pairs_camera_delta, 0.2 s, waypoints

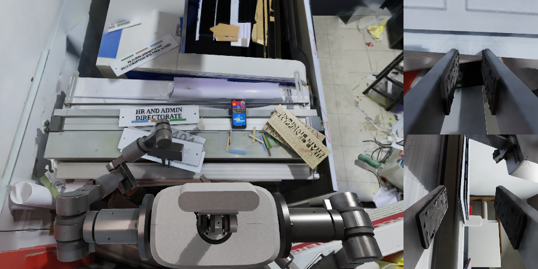R 6 215 1222, -64 -73 25, -1 -33 -95, 45. L -174 148 1244, -6 59 80, 98 18 -6, 20. Camera 1238, 0 -35 -94

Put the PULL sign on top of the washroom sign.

R: position x=-3 y=-2 z=+3 rotation rx=+0.0 ry=+0.1 rz=+0.4 grip=-28 | L: position x=-2 y=-1 z=+0 grip=+42
